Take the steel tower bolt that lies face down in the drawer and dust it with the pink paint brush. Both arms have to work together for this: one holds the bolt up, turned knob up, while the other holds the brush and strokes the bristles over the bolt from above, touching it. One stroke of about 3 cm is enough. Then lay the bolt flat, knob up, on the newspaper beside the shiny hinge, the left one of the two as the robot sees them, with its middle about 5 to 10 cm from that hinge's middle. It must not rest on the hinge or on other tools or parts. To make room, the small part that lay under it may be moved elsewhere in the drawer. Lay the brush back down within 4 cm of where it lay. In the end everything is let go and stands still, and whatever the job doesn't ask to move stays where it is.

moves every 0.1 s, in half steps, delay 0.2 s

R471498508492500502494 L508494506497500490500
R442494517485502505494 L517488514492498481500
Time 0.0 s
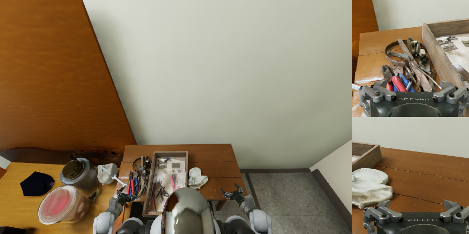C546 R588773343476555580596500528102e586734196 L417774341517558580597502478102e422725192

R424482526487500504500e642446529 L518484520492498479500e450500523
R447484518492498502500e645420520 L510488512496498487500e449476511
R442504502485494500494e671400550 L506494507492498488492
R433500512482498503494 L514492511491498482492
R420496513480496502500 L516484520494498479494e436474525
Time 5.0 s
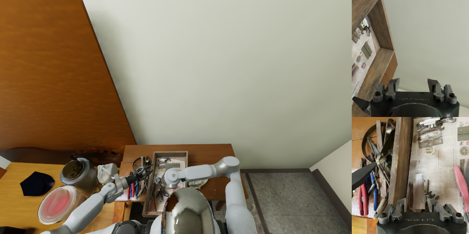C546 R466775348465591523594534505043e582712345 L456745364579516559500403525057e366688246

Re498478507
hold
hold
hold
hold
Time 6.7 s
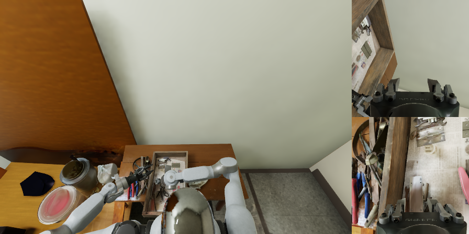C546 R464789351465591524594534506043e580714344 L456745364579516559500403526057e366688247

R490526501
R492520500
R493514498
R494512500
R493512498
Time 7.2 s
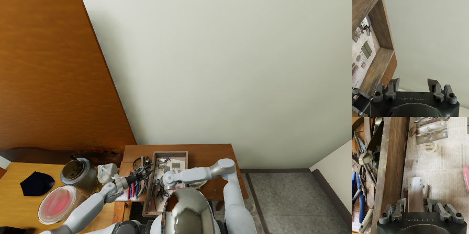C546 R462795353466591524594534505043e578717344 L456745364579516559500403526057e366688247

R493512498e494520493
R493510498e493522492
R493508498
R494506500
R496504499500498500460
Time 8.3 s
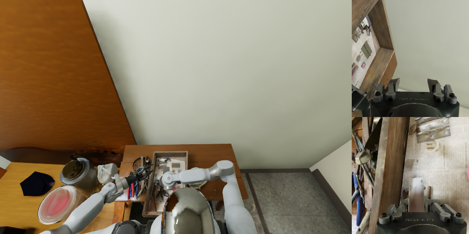C546 R461798353466591524594534506031e577720343 L456745364579516559500403526057e366688247

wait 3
R508476493
R517454487499502502490
R525422486498504515490
R530404487497506526490
R523418501497508532490
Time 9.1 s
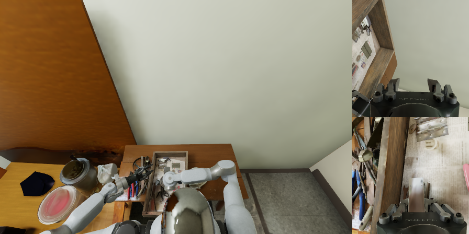C546 R463793351464591523593536505031e580720342 L456745364579516559500403526057e366688247

R511438516498508534490e586524454
R510460526496510535490e577536444
R505464532494512537490
R508468535496512537490
R506468536496510535490
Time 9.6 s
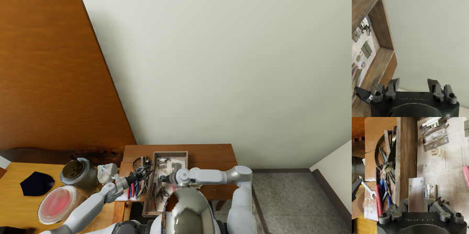C546 R466777353441577523579561497031e601722332 L456745364579516559500403526057e366688247

R508470533496510535490
R507468540496512537490
R509472539494512535490
R509472539494512535490e526534446
R509472539496512535490e518536447
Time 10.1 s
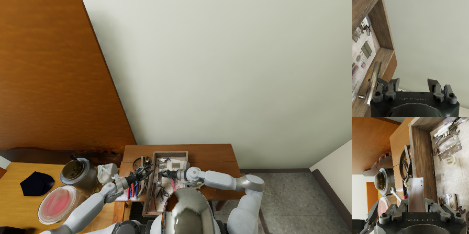C546 R466769361421555526554583488031e614728320 L456745364579516559500403526057e366688247

R509474539494512535490
R507472540494512535490
R509472539496512535490
R509472537496510535490
R509472539496510535490e487540464
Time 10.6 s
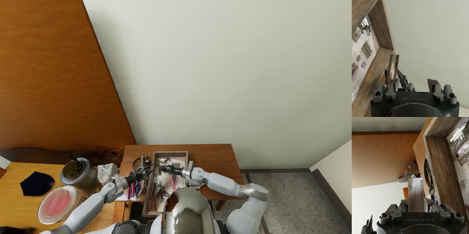C546 R466761369410531531526595480031e617735310 L456745364579516559500403526057e366688247

R508470541496512537490e479546464
R505470538494512537490
R505472538494510535490
R505468538494510535490
R505482524498506521490e475532480
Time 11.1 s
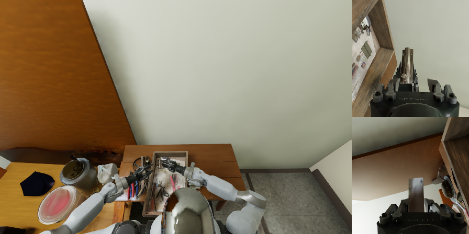C546 R468753379408499540489596475031e614744302 L456745364579516559500403526057e366688247

R503496510500502506490e487518485
R504496505
R501492504
R501492502
R501492502
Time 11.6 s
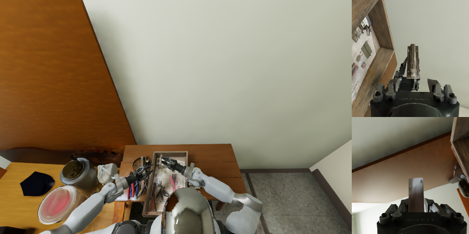C546 R468751382410489543476594474031e610749299 L456745364579516559500403526057e366688247

R500494500
R500496500
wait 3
L521506523501498496500
L538510539502496491500
L540510536502498491500
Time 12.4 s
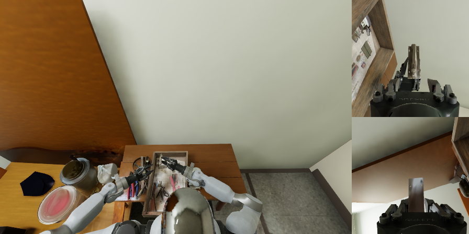C546 R468750382410489543476594474031e610749299 L457745365579515560499403526057e366688249

L527510529
L524508524
L520504519
L517504514
L512504511
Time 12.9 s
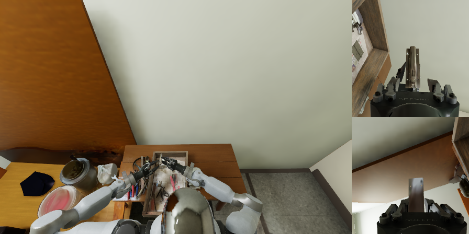C546 R468750383410489543476594474031e610749299 L466746373579511561494403525057e364685266

L509504510
L507502510
L507502510
L507502508
L504502505
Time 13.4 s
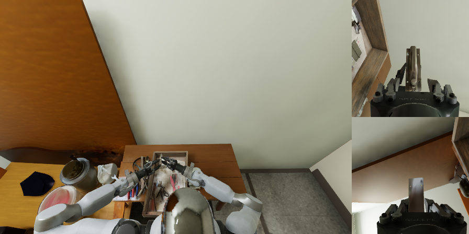C546 R468750383410489543476594474031e610749299 L469747375579511561494403525057e365685271

L502502506
L504502507
L502500506500498500460
L499500502500498500460
L500500500500500500460
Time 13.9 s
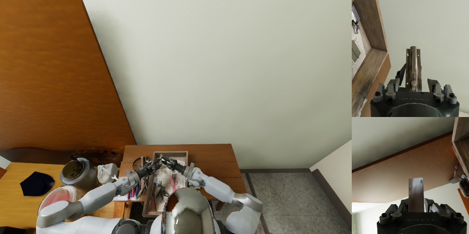C546 R468750383410489543476594474031e610749299 L470747376578511561494403525052e365684275

L500500500500500500469
L500500500500500500469
L500500500500500500469
hold
hold
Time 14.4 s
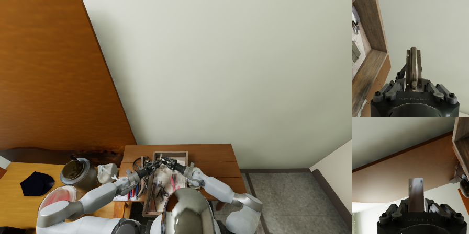C546 R468750383410489543476593474031e610749299 L470747377578511561494403525032e365684275

hold
hold
R500500500500500500517
R500500500500500500517
R500500500500500500514
R500502500500500500505
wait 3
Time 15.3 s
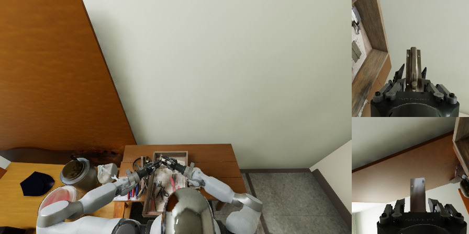C546 R468749383410489543476594474046e610749299 L470748376578512561494403525032e365684275

R527506486
R553510474499500498500
R544512479
R527508479500496487500e526488476
R524512474504492478500e530480483
R524512476507490473500 L498502499507506510490
R515516475506486469500 L495508497514512521490
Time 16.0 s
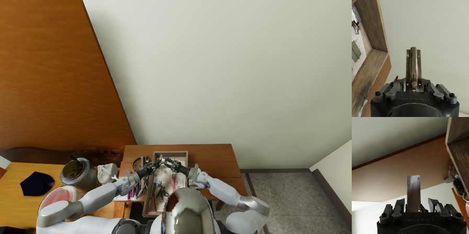C546 R476752378409494541482595474046e617746294 L470748377578512561494403525032e365684274

R511512474507486467500 L490512501516514527490
R511514474506486465500 L487514500517514528490
R509514474507486467500e514476513 L487512500519514528490
R510512476507486467500e508482512 L487512500518514526490
R512512476505488467500 L487512500518514526490
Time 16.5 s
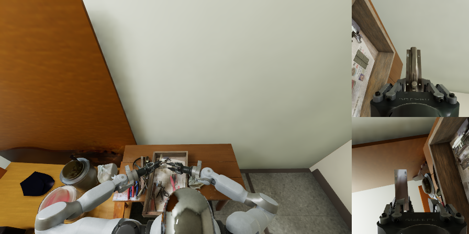C546 R480757371407520530514597478046e624737296 L470750375582520554517402511032e365684273

R512508478507488467500 L487514500519514528490
R512512476507486467500 L487514500517514528490
R509512474505486467500 L489512499517514528490
R509514474505486467500 L490510501519514528490
R507512473507484469500e482494532 L489510499518514526490
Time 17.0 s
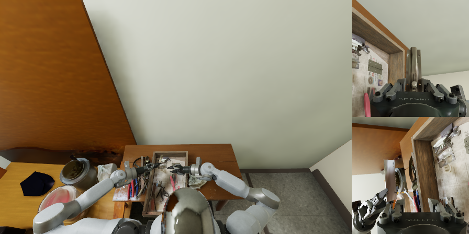C546 R484762365415547521545588486046e625732302 L468753374582533546541409491032e365684271

R507512473507484467500e477498534 L491510497518514526490
R508510477507486467500 L491512497519514528490
R505508476507486469500 L494510495519516528490
R507514473505486467500 L495510497518516526490
R507514473505486467500 L493510498518514526490
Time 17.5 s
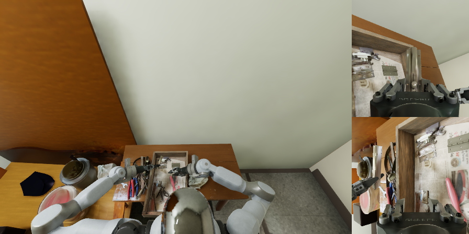C546 R487767359431571515571570498046e620729312 L465757373578546542560426470032e365684270

R506512477507486467500e458490548 L493512496517514528490
R507516475505486467500e456486550 L494510495517516528490
R507514473506484469500 L494508495518516526490
R512516476507486467500 L494510495518516526490
R510516476504486465500 L494512495519516528490
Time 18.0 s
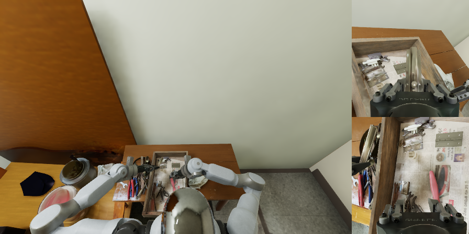C546 R490771353454588511589545510046e611724325 L463760372571559539570449450032e365684270

R507516475504486465500e446436566 L495510497519514528490
R507514481506488469500e452424562 L499508496516514525490
R510510493506490479500 L501504496511510516490
R508510491503492482500 L499504498510508512490
R510512491503494482500e469448530 L496506499508506512490
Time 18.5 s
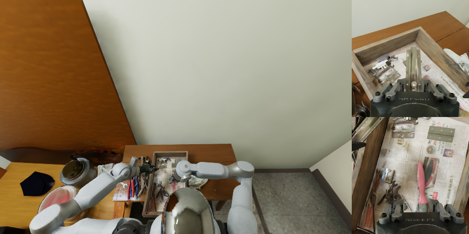C546 R492774347479597511596519522046e598713338 L461763371561568540571475435032e365684270

R505508490504494484500e467440530 L496506499508506512490
R509508495504494484500 L498504499508506512490
R507506496501496489500 L499502498507504508490
R504504499e487452514 L499504498510508514490
Re494440514 L493508498514512521490
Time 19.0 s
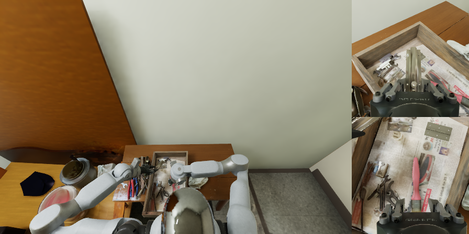C546 R494777345491599513596505528046e591703344 L460764371556572542569487429032e365684271

R506498507 L497506497511510517490
R504502501 L502502499504504507490
Re495488504
Re495484504
hold
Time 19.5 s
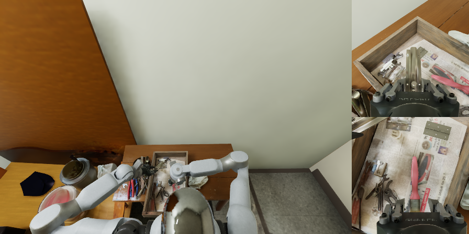C546 R494777345492599513596504528046e590697346 L460765370551574544565500424032e365684271

hold
hold
hold
hold
hold
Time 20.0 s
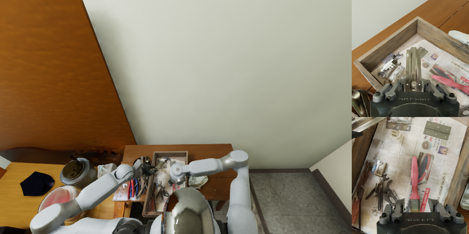C546 R494777345492599513596504528046e590696346 L460765370550574544565500424032e365684271

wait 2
R497528503501500498500
R493558506503498495500
R495574506500498494500
R499566504e478514504
R499554504e484508503
R502542508501500496500
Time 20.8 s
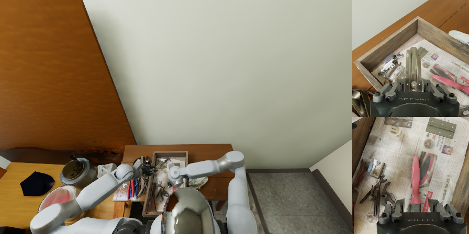C546 R493787346494599514596501529046e586699347 L460765370550574544565501424032e365684271

R500534506
R499522502
R501518504
R501518504
R501518502
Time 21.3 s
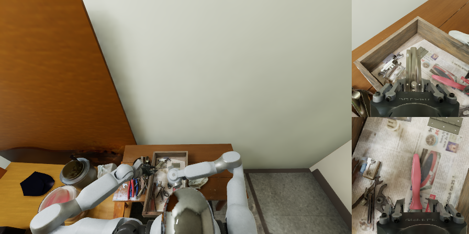C546 R493796347496599514596500529046e583701347 L460765370550574544565501424032e365684271

R501516502
R501516502
R501516502
R501516502
R501510502
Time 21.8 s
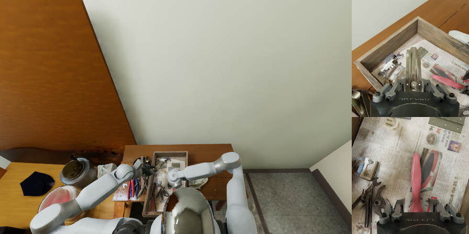C546 R493799347496599514596500529046e583702347 L460765370550574544565501424032e365684271

R500504500500500500460
R500502500500500500460
R500502500500500500465
R500502500500500500483
R500502500500500500483
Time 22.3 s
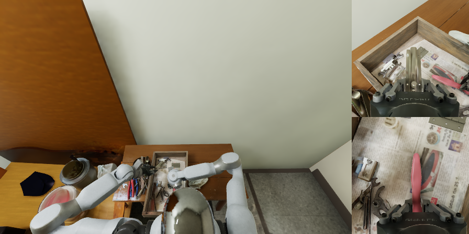C546 R493801348496599514596500529018e583703347 L460765370550574544565501424032e365684271

R500502500500500500483
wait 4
R500474500
R500446500
R500412515506496505490
R502396527512490507490
R499396538515488508490
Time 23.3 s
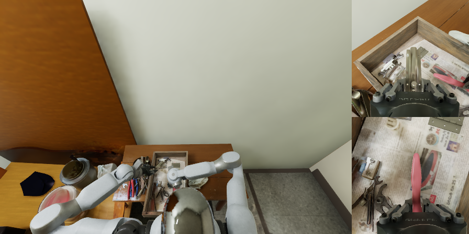C546 R492794347496599514595500530018e584700347 L460765370550574544565501424032e365684271

R492400542515488508490
R482414559515488508490
R469424572517488509490
R467442572515490508490
R469454565512492507490e494460502
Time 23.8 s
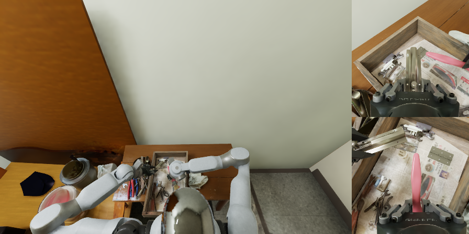C546 R490771357487596524591502541018e589687347 L460765370550574544565501424032e365684271

R471460563512492507490e492462502
R472460562512492505490
R472462560510492505490
R468458562510492507490
R470458561512492507490
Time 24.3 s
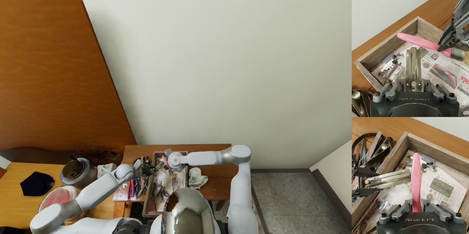C546 R481761373479592532587503549018e588680347 L460765370550574544565501424032e365684271

R470458561512492507490
R469460559510492505490e486472502
R468458560510494505490e484466501
R468458562512492507490
R473468550510492505490
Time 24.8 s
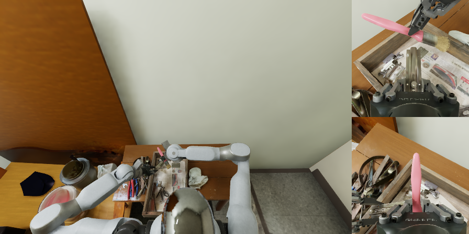C546 R473751387470587538582503557018e585677348 L460765370550574544565501424032e365684271

R466474535510494505490e478472502
R450476523510494505490e470466503
R451490502511494503490
R456502484507496502490
R465508475502496501490
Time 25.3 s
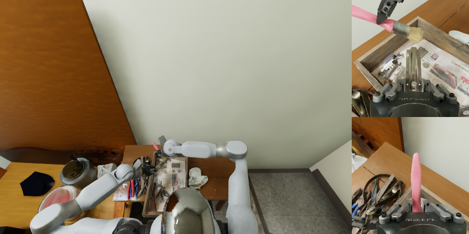C546 R463744396463582544578502562018e580671349 L460765370550574544565501424032e365684271

R473508479502496501490e479484500
R478508483e481480499
R483504484
R486502487502498501490
R489502491
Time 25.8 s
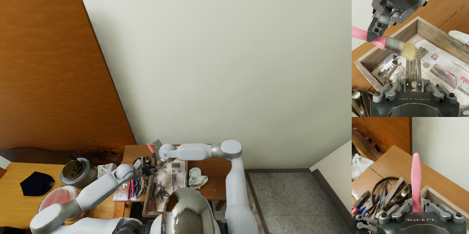C546 R455746391461580545576501565018e574670349 L460765370550574544565501424032e365684271

R491504490
R491504490
R491504490
R491504490502500499490
R494502493
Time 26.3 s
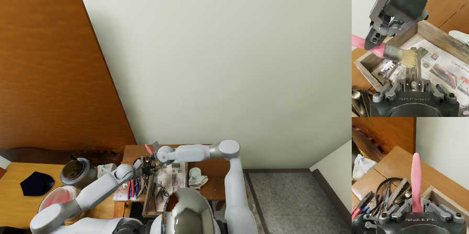C546 R452747389460579546576501565018e572670350 L460765370550574544565501424032e365684271

R499502496
hold
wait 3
R502504499
R504508499
R503512497
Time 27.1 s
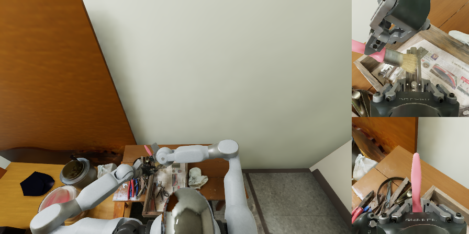C546 R451748388460579546576500565018e570671350 L460765370550574544565501424032e365684271

R503512497
R504512499
R502512499
R500500500
R500500500
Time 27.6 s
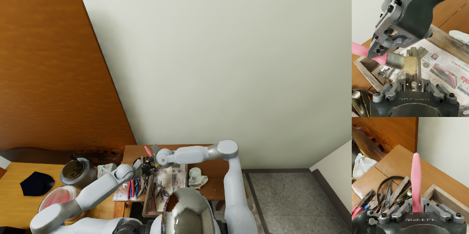C546 R451750387460579547576500565018e570672350 L460766370550575544565500424032e365684271

hold
hold
R507500508
R515502516
R523504520
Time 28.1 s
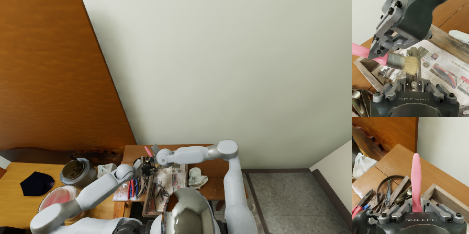C546 R451750387460579546576500565018e571672350 L460766370550575544565500424032e365684271

R525504522
R523506520
R523506520
R525506520
R525506520
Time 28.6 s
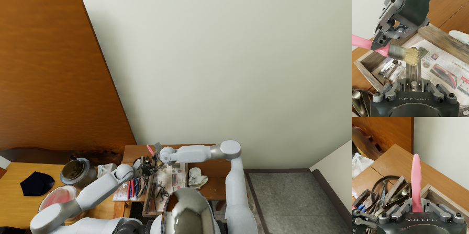C546 R455751391459579546575500566018e574672350 L460765370550574544565501424032e365684271

R522506519
R522506519
R516504512
R514500511e507482496
R511498509e505478496
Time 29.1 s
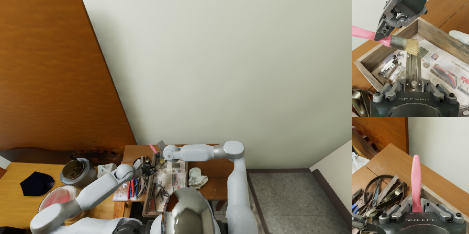C546 R460751395460579546575500566018e578672349 L460765370550574544565501424032e365684271

R514494513
R512494513
R512494513
R512492511
R507494508e503484497
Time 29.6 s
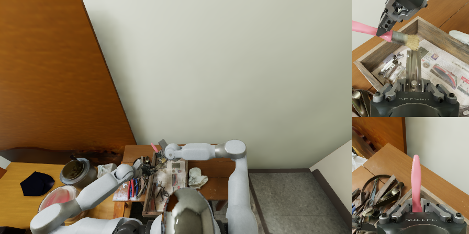C546 R462751397460579546576500566018e580670348 L460765370550574544565501424032e365684271

R502496506e501486498
R501498504
hold
hold
R523496520498504499490
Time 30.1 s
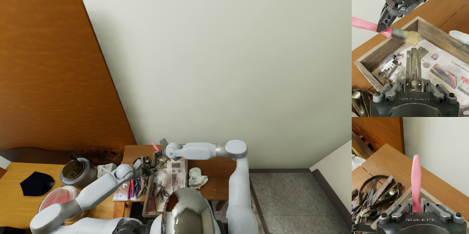C546 R464751398460579546576500565018e581668348 L460765370550574544565501424032e365684271

R547494538495508497490
R561492551495510497490
R558506514491512497490 L516518499497498503490
R556518477488516493490e518480491 L532538501495496506490
R539526447490512493490e510480493 L536544496493498506490
R526526438492510494490 L527540494493498504490
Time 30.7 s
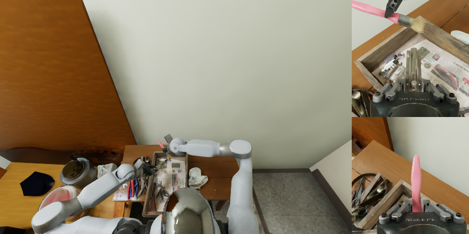C546 R475751403466583544581502559018e585667346 L462767371549575544567501426032e365683275

R523530431492508494490 L527534498495496504490
R514518456495504497490 L515524500497496503490
R514518456495504497490 L514526498497498503490e515480544
R522522448493510496490 L516534499495498506490e521476556
R521530431490508495490e512534505 L520538498493498506490
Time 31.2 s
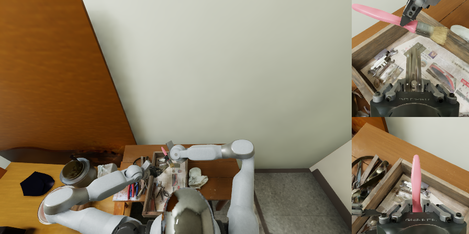C546 R481757389473587541585502552018e587665345 L469775371545579542569500427032e368679288

R514520454494504495490e514540504 L511524503
R511520451493506498490 L502534501
R517522443493510498490 L499548504
R519528430491508497490e509542503 L498560499e518502541
R515520452493504498490e511546503 L496540501e515498529
